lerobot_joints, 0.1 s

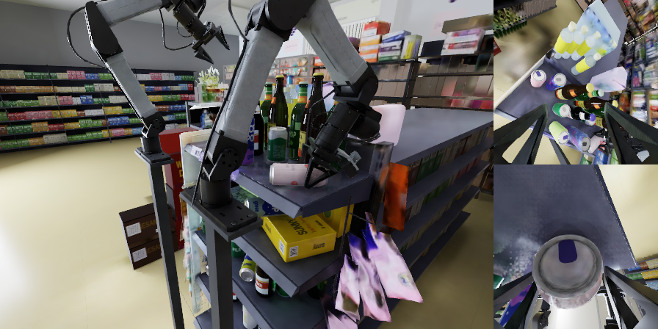R joints -17 112 70 -69 -12 23, 251 -270 258, -28 31 -91, -68 -74 -4, 90. L joints -3 66 92 -66 0 -45, 290 215 597, 76 -4 -65, 43 -73 54, 82. Camera -206 -600 482, 58 74 -34, 79 -61 0
{"right_j1.pos": -17.2, "right_j2.pos": 111.9, "right_j3.pos": 69.6, "right_j4.pos": -69.4, "right_j5.pos": -12.4, "right_j6.pos": 22.6, "right_grip.pos": 92, "left_j1.pos": -2.9, "left_j2.pos": 66.2, "left_j3.pos": 91.6, "left_j4.pos": -66.4, "left_j5.pos": 0.2, "left_j6.pos": -45.2, "left_grip.pos": 84}

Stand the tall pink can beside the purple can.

{"right_j1.pos": -17.5, "right_j2.pos": 112.5, "right_j3.pos": 70.6, "right_j4.pos": -69.4, "right_j5.pos": -14.5, "right_j6.pos": 21.5, "right_grip.pos": 92, "left_j1.pos": -2.9, "left_j2.pos": 66.2, "left_j3.pos": 91.6, "left_j4.pos": -66.4, "left_j5.pos": 0.2, "left_j6.pos": -45.2, "left_grip.pos": 84}
